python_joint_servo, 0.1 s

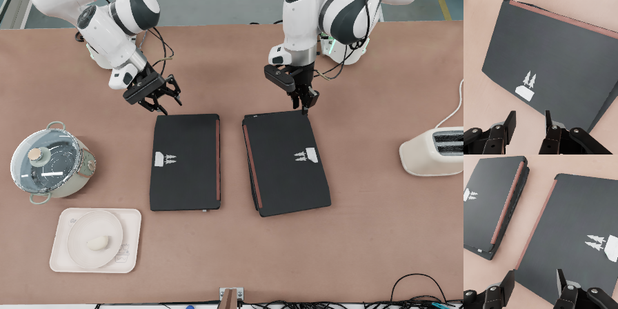R joints 29 -12 14 -152 48 165 -23, 387 -182 231, 26 43 -87, 44 -85 -29, 57. L joints -16 -13 -29 -145 27 140 -6, 401 246 239, 39 15 -91, -76 -51 -41, 41. Camera 854 30 1052, -34 -1 -94, 1 100 -2
right.servo_j([0.512, -0.202, 0.248, -2.646, 0.839, 2.875, -0.394])
right.gripper.move(0.057)
left.servo_j([-0.271, -0.219, -0.500, -2.524, 0.470, 2.451, -0.104])
left.gripper.move(0.041)

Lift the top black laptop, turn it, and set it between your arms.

right.servo_j([0.626, -0.129, 0.181, -2.556, 1.172, 2.852, -0.687])
left.servo_j([-0.257, -0.212, -0.591, -2.600, 0.686, 2.521, -0.299])
left.gripper.move(0.040)
